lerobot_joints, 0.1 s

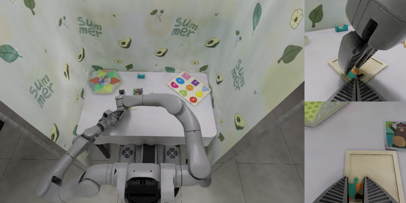R joints 23 6 -116 -80 167 -8 -59, 566 184 24, 49 10 -87, 19 -98 0, 26. L joints 123 61 -20 -133 -59 25 -2, 520 202 19, 78 -46 -42, -50 -86 0, 0. Camera -153 -44 1177, 55 2 -84, 2 -100 -1
{"right_j1.pos": 23.2, "right_j2.pos": 5.7, "right_j3.pos": -115.6, "right_j4.pos": -80.5, "right_j5.pos": 166.7, "right_j6.pos": -7.6, "right_j7.pos": -58.5, "right_grip.pos": 22, "left_j1.pos": 122.7, "left_j2.pos": 61.4, "left_j3.pos": -20.4, "left_j4.pos": -133.0, "left_j5.pos": -58.9, "left_j6.pos": 24.9, "left_j7.pos": -1.9, "left_grip.pos": 0}

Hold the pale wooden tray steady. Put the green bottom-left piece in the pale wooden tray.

{"right_j1.pos": 23.2, "right_j2.pos": 5.6, "right_j3.pos": -115.6, "right_j4.pos": -80.5, "right_j5.pos": 166.7, "right_j6.pos": -7.7, "right_j7.pos": -58.5, "right_grip.pos": 30, "left_j1.pos": 122.7, "left_j2.pos": 61.4, "left_j3.pos": -20.4, "left_j4.pos": -133.0, "left_j5.pos": -58.9, "left_j6.pos": 24.9, "left_j7.pos": -1.9, "left_grip.pos": 0}
